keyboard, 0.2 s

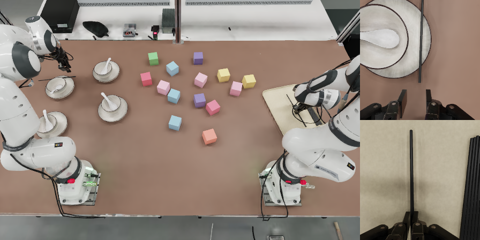R 717 1095 613, 0 100 0, 97 0 25, 6. L -693 1003 871, 1 100 1, -17 -1 98, 30. Camera 1119, 0 89 45, 100 0 0

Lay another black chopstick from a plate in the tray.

R> f1 x5 L> w1
